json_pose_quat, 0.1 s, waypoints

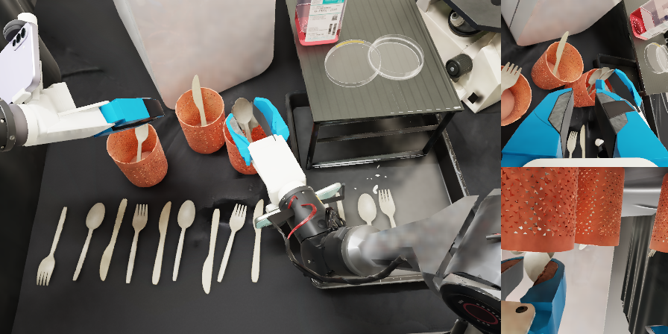R 412 -9 141, 91 37 -18, -38 93 0, 30. L 363 132 225, 50 -59 -64, -13 -78 61, 23. Camera 3 -7 715, 46 -1 -89, -7 -100 -3
{"right": {"position": [0.412, -0.009, 0.141], "rotation": [0.627, -0.149, 0.755, 0.122], "gripper": 0.030}, "left": {"position": [0.363, 0.132, 0.225], "rotation": [0.331, 0.905, 0.024, 0.267], "gripper": 0.023}}

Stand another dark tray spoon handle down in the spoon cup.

{"right": {"position": [0.411, -0.010, 0.135], "rotation": [0.630, -0.146, 0.753, 0.124], "gripper": 0.043}, "left": {"position": [0.363, 0.131, 0.225], "rotation": [0.333, 0.905, 0.020, 0.263]}}
